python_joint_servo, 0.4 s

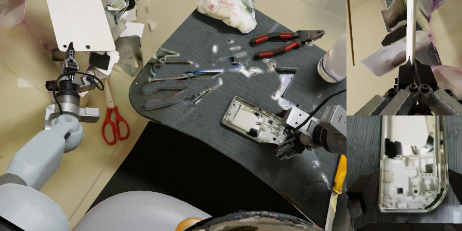R joints -28 51 -15 95 -1 -29 -67, 419 -39 8, 0 59 -80, 100 1 0, 78. L joints 68 -61 -17 -54 58 29 -31, 427 580 -143, 84 52 -17, -37 31 -88, 3. Camera 104 57 940, 24 13 -96, 47 -88 0
right.servo_j([-0.497, 0.893, -0.261, 1.662, -0.024, -0.508, -1.176])
right.gripper.move(0.078)
left.servo_j([1.192, -1.058, -0.299, -0.941, 1.015, 0.501, -0.535])
left.gripper.move(0.003)

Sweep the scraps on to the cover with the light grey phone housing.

right.servo_j([-0.497, 0.892, -0.264, 1.662, -0.026, -0.512, -1.175])
right.gripper.move(0.037)
left.servo_j([1.195, -1.058, -0.299, -0.944, 1.020, 0.503, -0.530])
left.gripper.move(0.000)
